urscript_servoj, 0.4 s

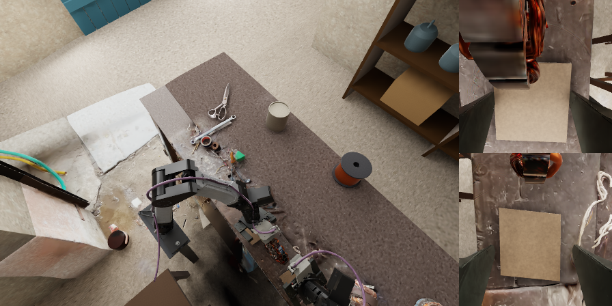R joints 18 86 38 -23 -36 -62, 236 -156 25, 8 64 -76, 100 -8 3, 86. L joints -33 104 54 -21 34 57, 252 63 11, -7 -62 -78, -99 10 1, 80. Camera 33 -31 972, 34 38 -86, 74 -67 0
servoj([0.3165, 1.4989, 0.6668, -0.3954, -0.6253, -1.0740]) # right
rq_move(3) # right
servoj([-0.5698, 1.8094, 0.9481, -0.3694, 0.5996, 0.9889]) # left
rq_move(20) # left

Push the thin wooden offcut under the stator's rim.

servoj([0.3193, 1.5476, 0.6701, -0.3901, -0.6273, -1.0696]) # right
rq_move(0) # right
servoj([-0.6024, 1.8319, 0.9878, -0.3488, 0.5918, 0.9497]) # left
rq_move(51) # left
